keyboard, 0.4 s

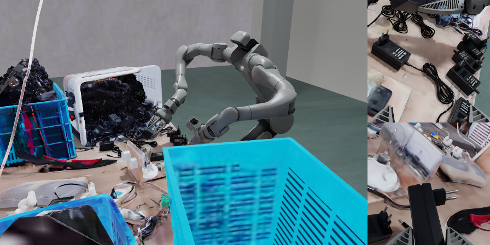R -189 707 1798, -51 40 -76, -83 -47 30, 35. L 29 696 1579, -34 59 74, 68 -39 62, 79. Camera 843, 0 34 94, 100 0 0

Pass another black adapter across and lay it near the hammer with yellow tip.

R> d43 r4 s31 q13 j10 x35 L> a28 r7 w19 i6 q3 l1 z4
